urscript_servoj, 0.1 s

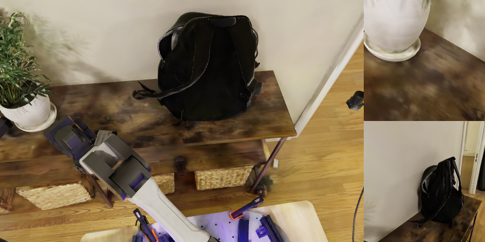R joints 42 152 96 30 16 -6, 504 380 77, 82 37 -44, 49 -84 22, 70. Camera -70 93 999, 54 -9 -84, -16 -99 1
servoj([0.7265, 2.6609, 1.6708, 0.5174, 0.2756, -0.1126])
rq_move(14)

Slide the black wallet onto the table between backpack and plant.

servoj([0.7260, 2.6712, 1.6785, 0.5069, 0.2792, -0.1092])
rq_move(15)
